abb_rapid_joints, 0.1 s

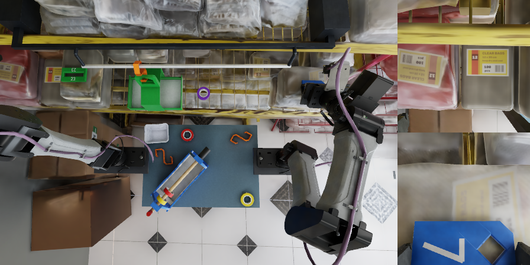R joints -25 46 36 -42 -14 -18, 228 -369 154, 65 -2 -76, -3 -100 0, 71. L joints 56 103 120 -90 20 51, 253 578 302, 44 4 -90, 3 -100 -3, 90. Camera 0 -4 775, 13 2 -99, 1 -100 -2
T_ROB_R: MoveAbsJ [-25.0,45.6,35.7,-42.3,-14.4,-18.1], vmax, fine, tool0;
T_ROB_R: g_MoveTo 71.1;
T_ROB_L: MoveAbsJ [55.6,102.9,120.1,-90.0,19.7,51.2], vmax, fine, tool0;
T_ROB_L: g_MoveTo 89.6;

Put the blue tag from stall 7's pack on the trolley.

T_ROB_R: MoveAbsJ [-23.4,40.2,41.1,-52.5,-18.3,-27.8], vmax, fine, tool0;
T_ROB_R: g_MoveTo 30.9;
T_ROB_L: MoveAbsJ [51.2,85.9,105.3,-90.3,11.0,38.9], vmax, fine, tool0;
